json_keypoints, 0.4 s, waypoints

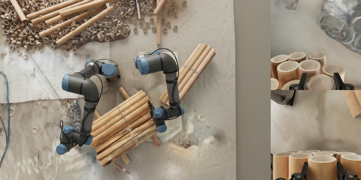R -378 -57 153, 59 4 -80, -77 -27 -58, 46. L -505 610 157, 1 -14 -99, 94 34 -3, 46. Camera -248 62 1624, 2 -1 -100, -25 -97 1
{"right": {"points": [-449.1, -62.3, 249.1, -352.6, -48.3, 171.7, -403.4, -66.5, 133.3]}, "left": {"points": [-506.8, 627.0, 276.1, -474.1, 621.2, 156.2, -536.3, 599.0, 158.5]}}

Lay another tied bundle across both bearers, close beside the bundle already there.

{"right": {"points": [-449.1, -62.4, 248.0, -346.9, -46.4, 174.9, -409.3, -68.7, 127.9]}, "left": {"points": [-507.7, 626.2, 275.5, -467.9, 622.5, 155.3, -544.5, 596.0, 158.2]}}
